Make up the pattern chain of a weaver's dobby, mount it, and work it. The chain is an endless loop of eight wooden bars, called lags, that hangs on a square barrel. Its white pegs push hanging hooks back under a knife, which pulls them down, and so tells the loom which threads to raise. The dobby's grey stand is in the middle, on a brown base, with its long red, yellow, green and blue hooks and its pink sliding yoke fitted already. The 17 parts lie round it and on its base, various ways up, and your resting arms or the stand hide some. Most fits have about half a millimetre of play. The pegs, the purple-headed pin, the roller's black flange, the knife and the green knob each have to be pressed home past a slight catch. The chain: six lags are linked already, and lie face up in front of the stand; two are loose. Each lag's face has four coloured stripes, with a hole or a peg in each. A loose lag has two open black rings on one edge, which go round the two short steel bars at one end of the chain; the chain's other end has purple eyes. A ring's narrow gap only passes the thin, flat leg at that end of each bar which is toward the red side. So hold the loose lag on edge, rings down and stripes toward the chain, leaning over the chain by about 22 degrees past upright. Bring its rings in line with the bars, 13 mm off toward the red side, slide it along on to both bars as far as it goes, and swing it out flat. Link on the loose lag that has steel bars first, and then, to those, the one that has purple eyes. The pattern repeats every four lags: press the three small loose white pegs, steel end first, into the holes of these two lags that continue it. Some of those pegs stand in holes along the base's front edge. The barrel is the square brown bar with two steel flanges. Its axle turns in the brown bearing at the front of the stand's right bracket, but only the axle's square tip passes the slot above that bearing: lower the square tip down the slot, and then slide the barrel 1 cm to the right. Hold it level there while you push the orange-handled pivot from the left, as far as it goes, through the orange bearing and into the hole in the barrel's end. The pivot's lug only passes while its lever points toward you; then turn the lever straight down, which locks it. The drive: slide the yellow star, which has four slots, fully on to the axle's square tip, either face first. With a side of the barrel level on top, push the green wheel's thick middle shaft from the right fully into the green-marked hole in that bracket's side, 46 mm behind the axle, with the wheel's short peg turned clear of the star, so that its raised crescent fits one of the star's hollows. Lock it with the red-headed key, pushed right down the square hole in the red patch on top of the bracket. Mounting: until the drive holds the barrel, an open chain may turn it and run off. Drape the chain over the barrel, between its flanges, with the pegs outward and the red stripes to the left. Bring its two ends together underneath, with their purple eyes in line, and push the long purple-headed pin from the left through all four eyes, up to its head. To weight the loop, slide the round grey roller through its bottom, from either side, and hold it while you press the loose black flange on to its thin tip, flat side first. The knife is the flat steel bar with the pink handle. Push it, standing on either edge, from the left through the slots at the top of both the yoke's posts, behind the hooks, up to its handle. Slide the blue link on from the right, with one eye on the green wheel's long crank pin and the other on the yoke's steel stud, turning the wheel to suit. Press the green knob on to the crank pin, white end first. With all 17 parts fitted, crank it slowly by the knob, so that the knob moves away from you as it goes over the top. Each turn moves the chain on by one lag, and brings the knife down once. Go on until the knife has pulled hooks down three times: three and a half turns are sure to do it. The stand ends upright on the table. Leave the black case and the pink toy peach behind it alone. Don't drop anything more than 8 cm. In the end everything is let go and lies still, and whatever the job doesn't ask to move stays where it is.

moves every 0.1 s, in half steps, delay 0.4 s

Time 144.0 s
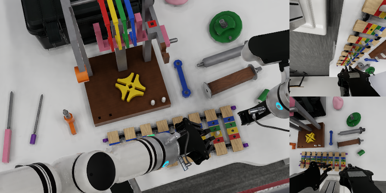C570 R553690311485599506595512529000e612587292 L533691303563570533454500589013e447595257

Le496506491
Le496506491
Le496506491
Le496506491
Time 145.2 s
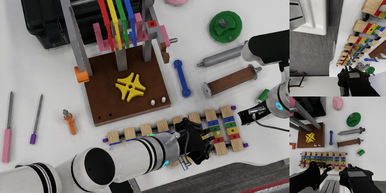C570 R553690311485599506595512529000e612587292 L533691303563570533454500589013e447595257

Le496506491
Le496506491
Le498506491
Le498506491
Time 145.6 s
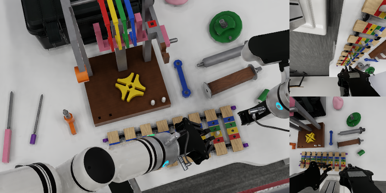C570 R553690311485599506595512529000e612587292 L533691303563570533453500589013e447595257

Le498506491
Le498506491
Le498506491
Le498506491
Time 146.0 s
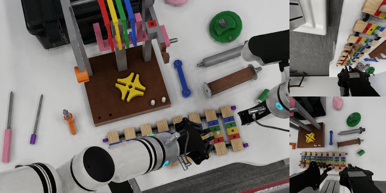C570 R553690311485599506595512529000e612587292 L533691303563570533453500589013e447595257

Le498506491
Le498506491
Le498506491
Le498506491
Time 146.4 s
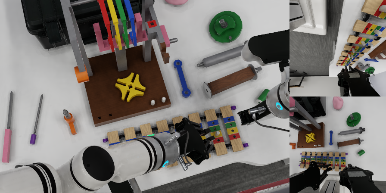C570 R553690311485599506595512529000e612587292 L533691303563570533453500589013e447595257

Le498506491
Le498506491
Le498506491
Le498506491
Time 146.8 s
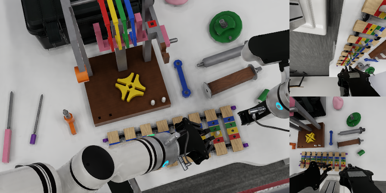C570 R553690311485599506595512529000e612587292 L533691303563570533453500588013e447595257

Le498506491
Le498506491
Le498506491
Le498506491
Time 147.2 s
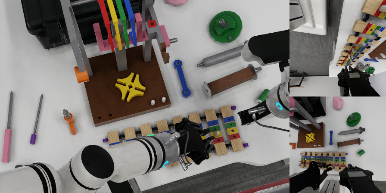C570 R553690311485599506595512529000e612587292 L533691303563570533453500588013e447595257

Le498506491
Le498506491
Le498506491
Le498506491
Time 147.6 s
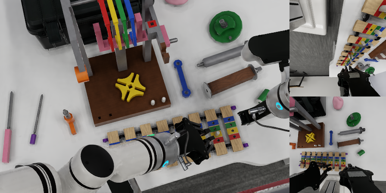C570 R553690311485599506595512529000e612587292 L533691303563570533453500588013e447595257

Le498506491
Le498506491
Le498506491
Le498506491
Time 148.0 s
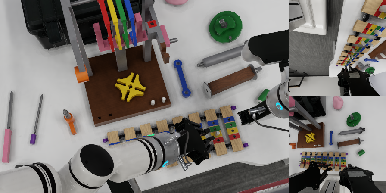C570 R553690311485599506595512529000e612587292 L533691303563570533453500588013e447595257

Le498506491
Le498506491
Le498506491
Le498506491
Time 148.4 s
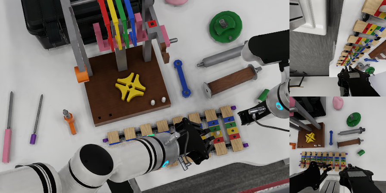C570 R553690311485599506595512529000e612587292 L533691303563570533453500588013e447595257

Le498506491
hold
hold
hold
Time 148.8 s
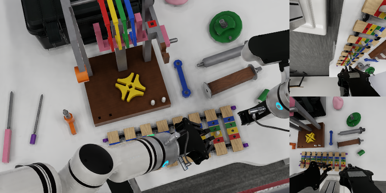C570 R553690311485599506595512529000e612587292 L533691303563570533453500588013e447595257

L502498499e498500499
L505496495499500498500e499502498
L510492493497500495500e497504495
L516488488496500493500e496504493
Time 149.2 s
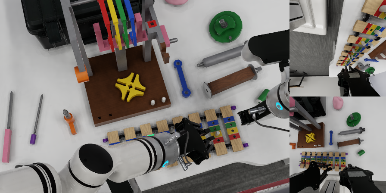C570 R553690311485599506595512529000e612587292 L533691303563570533453500588013e447595257

L521482483494500490500e494506490
L524480480495500488500e494508486
L527476477494502486500e492510483
L530474473492502485500e492510483
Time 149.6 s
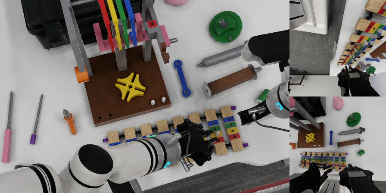C570 R553690311485599506595512529000e612587292 L535690302565569532453502588013e447595257

L530470473492502485500e491510481
L529468471494502486500e489512478
L526468468494502486500e488512476
L524468467491502487500e490512476
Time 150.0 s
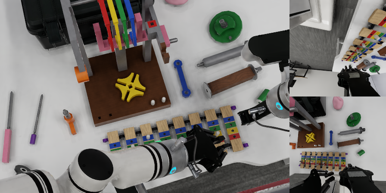C570 R553690311485599506595512529000e612587292 L540685298571564529454511588013e446597254

L521468471489502489500e490510476
L514470471493504490500e491512474
L510474474492502492500e490512470
L503480476489498495500e490512470
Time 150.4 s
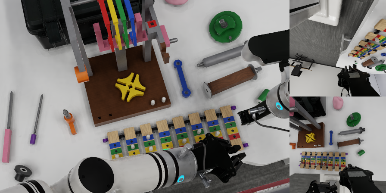C570 R553690311485599506595512529000e612587292 L546679291577558525456521587013e444599250

L497484482492498498500e490512468
L489490487494498500500e490510468
L481496493493496502500e491510466
L473502499495492505500e491510464
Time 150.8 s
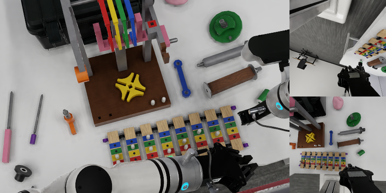C570 R553690311485599506595512529000e612587292 L549673286582554520458532585013e442601245

L463508506493488509500e491510464
L455512512492486512500e493508465
L446516522494484515500e496508463
L436520528498480516500e496508463
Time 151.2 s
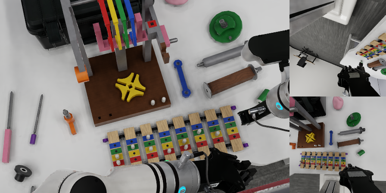C570 R553690311485599506595512529000e612587292 L547671283581555519456537582013e440603238

L426524533497476518500e496506463
L417524537497472518500e498506464
L409520543498470520500e498504464
L401520543498468520500e499504466
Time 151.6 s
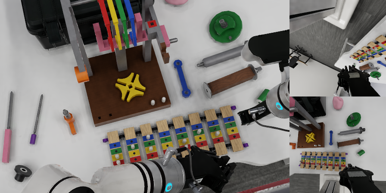C570 R553690311485599506595512529000e612587292 L537673287574563525444537574013e439605231

L394516545500466521500e499502466
L386514543501464519500e499502466
L383506540503462519500e500502469
L380502535503462519500e500500469
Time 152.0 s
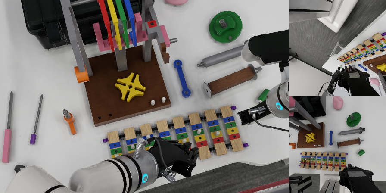C570 R553690311485599506595512529000e612587292 L520678295558572537425530559013e438606224

L383496531503464518500e501500473
L382494527504464516500e501500475
L388490522504466514500e503500476
L396486516506468514500e502500478
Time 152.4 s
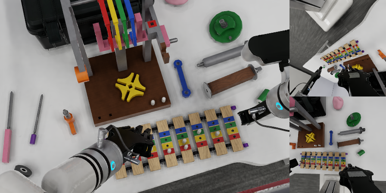C570 R553690311485599506595512529000e612587292 L497680303537578550409519537013e438607217

L405484513507470512500e503500482
L417484508505474512500e502500484
L428484505504478509500e501500488
L445486503504484507500e501500490
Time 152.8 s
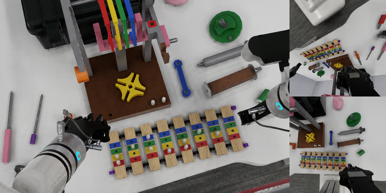C570 R553690311485599506595512529000e612587292 L474678308514579559401508513013e439607212

L458490501503488505500e500500492
L475494499501492502500e502500494
L489496501e501500498
hold
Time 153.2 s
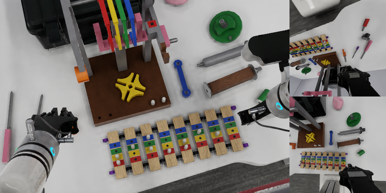C570 R553690311485599506595512529000e612587292 L458675310498578563400501496013e439606209

hold
hold
hold
R498500501499502502525 L504510499500500500524
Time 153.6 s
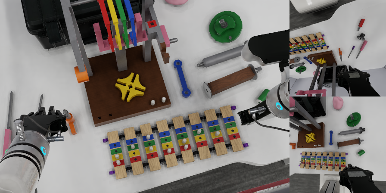C570 R553690311485599506595512529000e612587292 L454674310494577564400500491013e439606208

R494500500499506502525 L509522498502500501524
R493500502498510501520 L512530495500500500516
R494500500498510501500 L512532495
R494500500499510504500 L511530497
R492500500499510504500 L512530495
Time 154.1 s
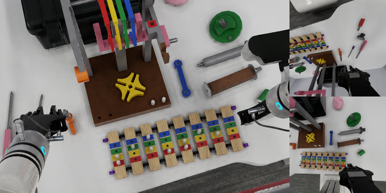C570 R553690311485599506595513528013e612587292 L454674310493577564400499491027e440607208

R494500498498508501500 L509524496
R492500500498508501500 L509524496
R491500502499512504500 L511528497
R489498503499514504500 L512530495
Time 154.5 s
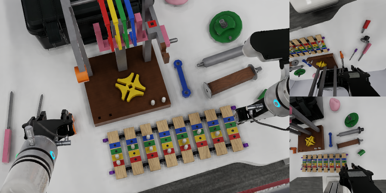C570 R552690312484598506597514521024e612587292 L456680310493577564400499491035e443608208

R489500501497514503500 L514530496
R489500501497512503500 L514530496
R492500500497512503500 L514530496e503502505
R485498502496524505500 L507518496e492498506
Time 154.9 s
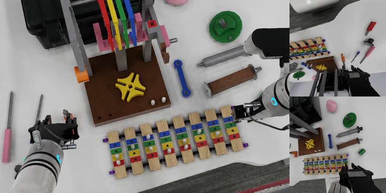C570 R550689312483598506598516514024e611588291 L457685309493577564400499491035e446609207

R476498504495536509500 L502504499
R472498503493538510500
R475498501493538510500
R474498505493538510500
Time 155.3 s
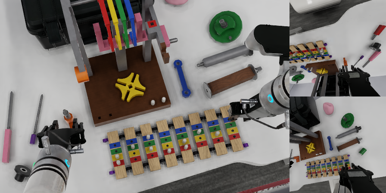C570 R548689313481598507598519503024e611590290 L460691308493577564401500490035e448610208

R474500503491536510500
R472498503491538510500
R474498503491538510500e484528475 Le486496506
R472498503491536510500e482528474 Le483494508
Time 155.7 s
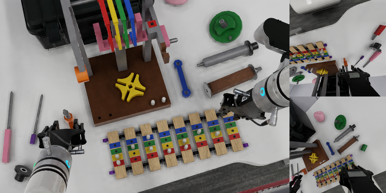C570 R543688314476597509593526475024e610593288 L460691308493577564400500490035e448610208

R472500503489538511500
R472500503489536511500
R474498505489536511500
R472498503489536511500
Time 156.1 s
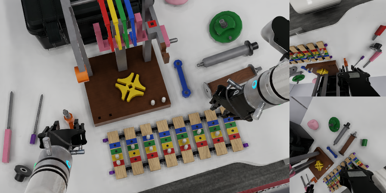C570 R538687316471595510581530450024e608597284 L460691308494577564400500490035e447610209

R474498503489538511500
R474498503487536511500
R472498503487536511500
R472498504487536511500 Le488496505
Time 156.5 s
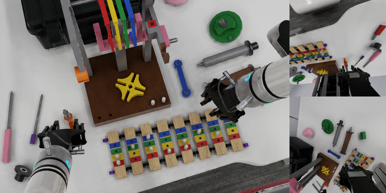C570 R532687317467594511562531428024e604601281 L460691308494577564400500491035e446609209

R474498503489532511500 Le488496507
R485500502492520508500
R485500500492518508500
R482500503490524507500
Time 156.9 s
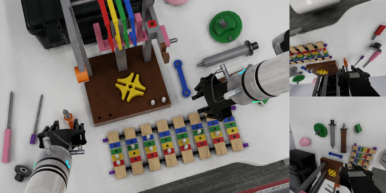C570 R527686319463592513538527412024e601604278 L460691308494577564400500490035e445609209

R481500501490524507500
R483498501492520508500
R485498502492518506500
R487500503492518506500e500496508
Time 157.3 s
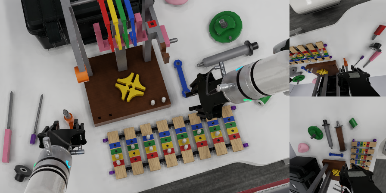C570 R524686320459590513520523405024e598606276 L460691308494577564400499491035e444609210

R487500501492516506500e503494511
R493498504497508503500
R493498504497508503500
R491498504495510503500 Le490496506
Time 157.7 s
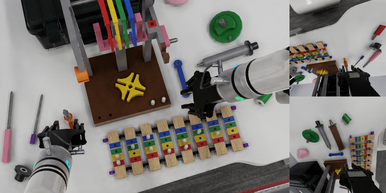C570 R520685320457589514505517402024e596607274 L460691308494577564400499491035e444609210

R489498503495512505500 Le488496507
R489498501497510503500e504496509
R492500500497508503500e507494510
R495498505497506503500
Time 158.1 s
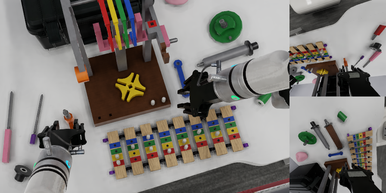C570 R519685321455588514496514401024e596607275 L460691308494577564400500490035e444609210

R495498505497508503500
R495498503498508501500
R494498500497506503500
R494500500497506503500e506494510
